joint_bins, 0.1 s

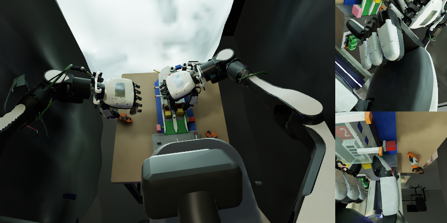R joints -15 -91 111 -102 77 16, 434 -26 78, -69 1 -72, 6 -100 -8, 18, tips 44 95 65, 45 51 70, 22 75 5, 35 74 -9, 46 75 -28. L joints 17 -50 74 98 -62 -10, 393 168 125, -49 -12 -86, 13 -99 7, 34, tips 39 -103 73, 39 -44 75, 22 -73 14, 35 -74 -2, 50 -73 -16. Camera 22 43 765, 51 -3 -86, -4 -100 1

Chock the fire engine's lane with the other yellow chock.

128 127 127 126 127 129 0 128 128 128 128 128 128 128 128 128 128 128 128 128 128 128 128 128 128 128 128 128 106 128 128 128 128 128 128 128 128 128 128 128 128 128 128 128
